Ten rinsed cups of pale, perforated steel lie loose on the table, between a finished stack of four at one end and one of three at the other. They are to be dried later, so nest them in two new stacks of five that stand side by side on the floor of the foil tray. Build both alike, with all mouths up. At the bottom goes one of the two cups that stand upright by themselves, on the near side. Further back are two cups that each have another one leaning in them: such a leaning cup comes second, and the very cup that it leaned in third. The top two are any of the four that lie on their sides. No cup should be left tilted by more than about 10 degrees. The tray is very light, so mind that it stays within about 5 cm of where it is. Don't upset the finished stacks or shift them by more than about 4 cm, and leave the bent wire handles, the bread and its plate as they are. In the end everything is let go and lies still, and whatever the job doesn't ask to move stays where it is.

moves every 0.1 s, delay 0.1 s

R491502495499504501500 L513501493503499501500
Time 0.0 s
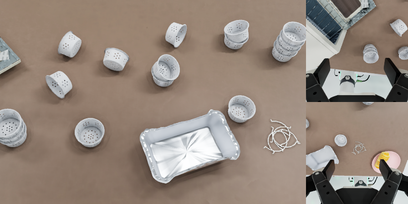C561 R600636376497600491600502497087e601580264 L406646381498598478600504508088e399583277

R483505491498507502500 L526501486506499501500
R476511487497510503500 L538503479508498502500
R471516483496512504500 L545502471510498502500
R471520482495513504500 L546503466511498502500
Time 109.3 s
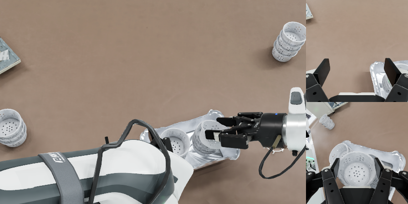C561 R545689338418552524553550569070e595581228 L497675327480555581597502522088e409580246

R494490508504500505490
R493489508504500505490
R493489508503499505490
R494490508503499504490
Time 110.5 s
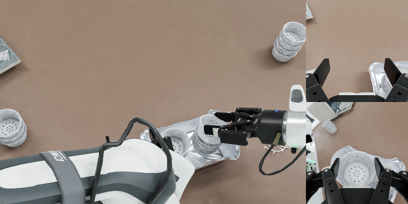C561 R543686340416548526550550571069e595580230 L497675327480555581597501523088e409580246

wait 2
R500504500500500498490
R500509501500500497490
R501511503500500497490
R502512505500500497490
R502512508
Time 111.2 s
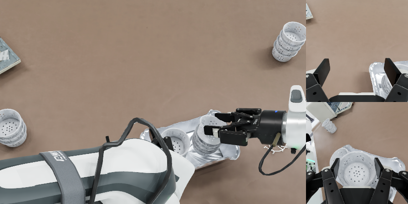C561 R544687340416548526550550571069e595580231 L497675327480555581597501523088e409580246

R503510511
R504509513
R505508514
R503507509506497496490
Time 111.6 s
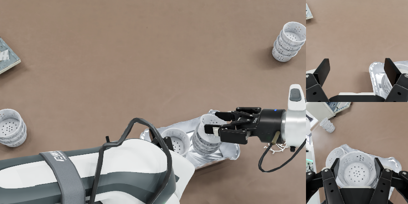C561 R545689342416548526551549571069e595579235 L497675327480555581597501523088e409580246

R501507504512493494490
R499507500516490493490
R499506498518489493490
R498507497519489493490
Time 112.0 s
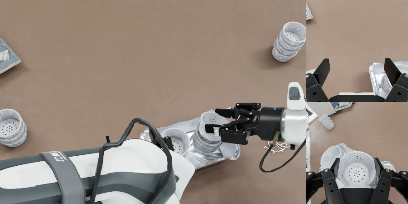C561 R545690344416549526547539579069e595579238 L497675327480554582597501522088e409580246

R497507496519489493490
R497508495519489493490
R496509494519489492490
R496511493519489492490
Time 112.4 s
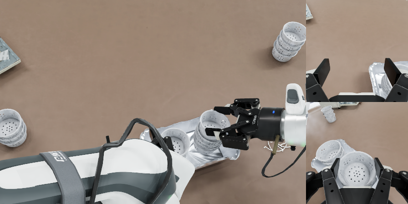C561 R545690344416548525538519590069e595579238 L497674327480554582597501523088e409580246

R496512492519489492490
R496511489513493494490
R497510487507496495490
R497510485503499496490
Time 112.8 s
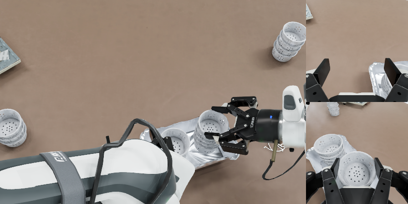C561 R544691343416548526530501595069e595579239 L497675327480554582597501523088e409580246

R498509486501500496490
R499509487500500496490
R499509487500500496490
R499509487500500496490
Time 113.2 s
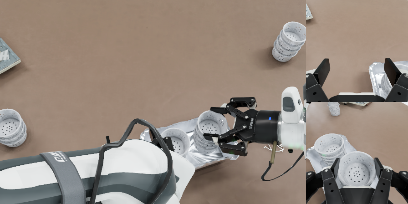C561 R543692343416548526529500596069e595579239 L497675327480554582597501523088e409580246

R499509487500500496490
R499509487500500496490
R500508488500500496490
R501508489500500496490
R501507491500500497490
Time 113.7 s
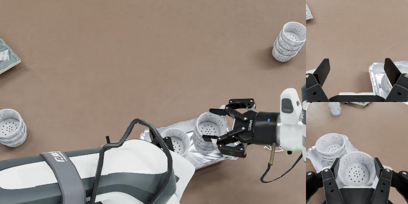C561 R543692342416548526529500596069e595579238 L497675327480554582597501523088e409580246

R501507491500500497490
R501506492500500497490
R501506492500500497490
R501506492500500497490
R501506492500500497490
R501505493500500497490
R500504494
R499502495
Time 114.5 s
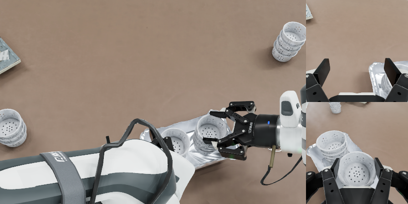C561 R543694341417549525529500596069e595579238 L497675327480554582597501523088e409580246

R499498497
R499498498
R500498498
R500498499
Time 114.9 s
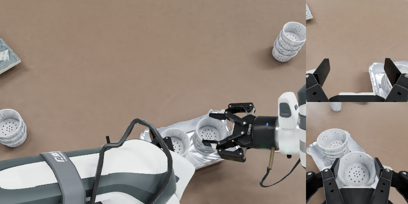C561 R543694340418551525529499596069e595579237 L497675327480554582597501523088e409580246

R500498499
hold
hold
hold
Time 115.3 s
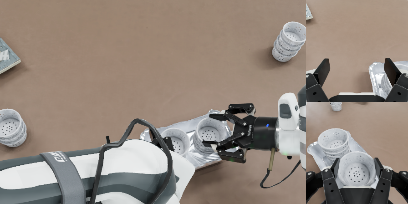C561 R543694339418551525529499596069e595579236 L497675327480554582597501523088e409580246

R500498501
R499498501
R499498501500500501518
R500498501500500501518
R500494501500500501518
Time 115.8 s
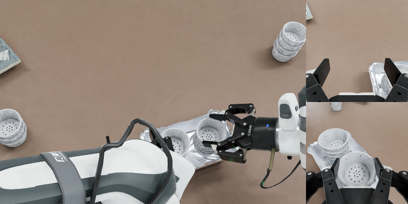C561 R543694339418551525529499596074e595579236 L497675327480554582597501523088e409580246

R500491501500500501513
R500478501499500499500
R501467500499500497500
R510461498498499491500
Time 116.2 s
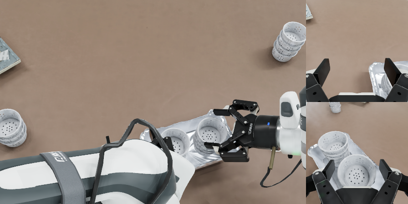C561 R543691340418551526531500595087e594580231 L497675327480554582597501523088e409580246

R518459496497498486500
R527466496497498484500
R532476498498499485500
R534485500498500487500
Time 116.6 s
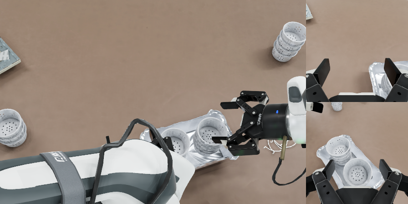C561 R546681338424560523529500596087e593584219 L497675327480554582597501523088e409580246

R527494500498499491500
R524499500497499493500
R522501500497498493500
R522501500497498494500
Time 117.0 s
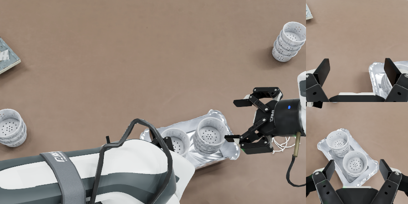C561 R553678338430567524530498595087e591587212 L497675327480554582597501523088e409580246

R520499501497498494500
R519497501498498495500
R518496502498498495500
R518496501498498495500
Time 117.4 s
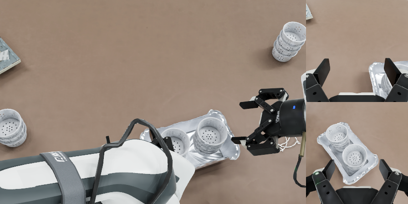C561 R557679337433571522530499595087e590587212 L497675327480554582597501523088e409580246

R517496501498498495500
R514496501498498496500
R511496502498499497500e492500503
R509496502499499498500e493499504
